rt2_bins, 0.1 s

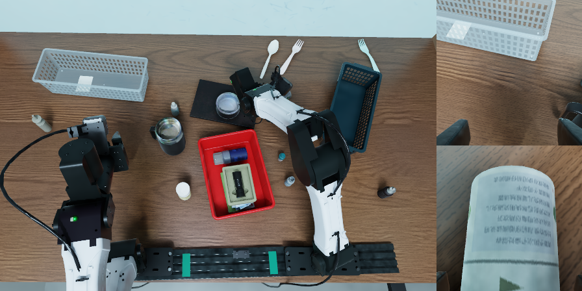R 485 -154 25, 46 -53 -71, -74 -67 1, 69. L 269 292 241, 83 15 -53, 17 -99 -1, 50. Camera 4 45 891, 36 -2 -93, -1 -100 2

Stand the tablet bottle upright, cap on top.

0 128 128 128 128 128 128 64 128 128 128 128 128 128 118
